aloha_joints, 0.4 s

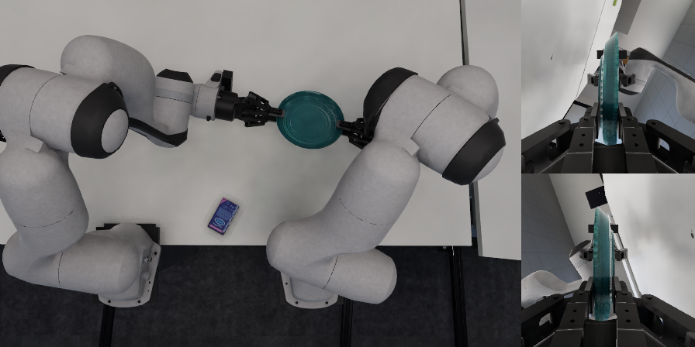R joints -20 39 -31 -133 61 70 -114, 317 -325 120, 22 97 -3, -34 5 -94, 17. L joints -9 35 -13 -133 -97 101 14, 350 -154 119, -18 -98 -3, 33 -9 94, 17. Camera 77 -117 1206, 11 0 -99, 0 -100 0
[-0.159, 0.617, -0.227, -2.327, -1.696, 1.765, 0.241, 0.20, -0.343, 0.687, -0.536, -2.321, 1.062, 1.213, -1.993, 0.20]

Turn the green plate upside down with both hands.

[-0.124, 0.607, -0.256, -2.341, -1.672, 1.741, -0.788, 0.01, -0.261, 0.712, -0.610, -2.325, 1.063, 1.137, -0.992, 0.00]
